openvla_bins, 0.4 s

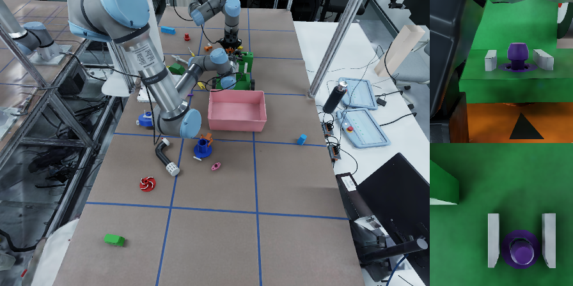R 90 -552 1291, 7 -81 58, -100 -7 3, 53. L 94 -571 1372, 2 33 94, -100 -6 5, 14. Camera 1012, 0 -57 -82

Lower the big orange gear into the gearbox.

128 128 128 128 128 128 53 128 129 128 128 128 128 14
